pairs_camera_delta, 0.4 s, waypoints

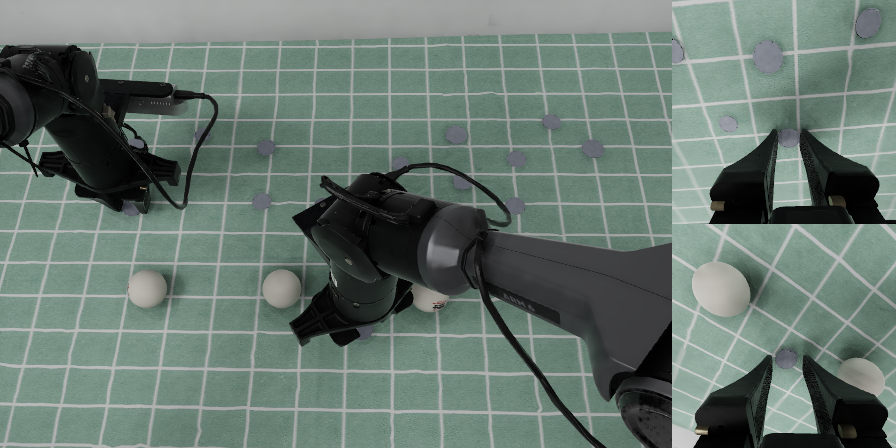R 27 95 702, 3 43 90, 86 -48 20, 35. L -233 -28 791, 4 44 90, 99 7 -8, 24. Camera 689, -4 -47 -88

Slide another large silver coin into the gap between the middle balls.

R: position x=+26 y=-43 z=-33 rotation rx=+1.2 ry=+0.7 rz=+3.4 grip=-1 | L: position x=+52 y=+8 z=-6 rotation rx=+0.2 ry=+2.2 rz=+4.4 grip=-6
